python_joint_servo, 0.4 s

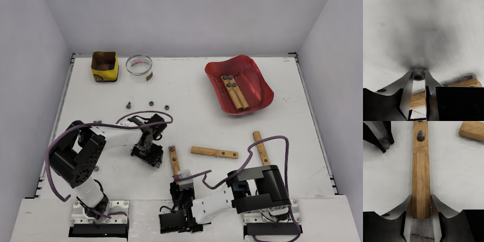R joints 97 112 50 -19 65 85, 90 21 21, 88 19 -43, 20 -98 -1, 27. L joints -38 97 48 -40 1 -96, 185 112 14, 1 -1 -100, 87 -49 1, 19. Camera -164 18 978, 49 0 -87, -1 -100 0
right.servo_j([1.696, 1.958, 0.867, -0.338, 1.134, 1.491])
right.gripper.move(0.027)
left.servo_j([-0.669, 1.686, 0.838, -0.690, 0.015, -1.670])
left.gripper.move(0.019)

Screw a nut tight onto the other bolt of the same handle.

right.gripper.move(0.000)
left.servo_j([-0.702, 1.602, 1.018, -0.976, 0.019, -1.756])
left.gripper.move(0.000)
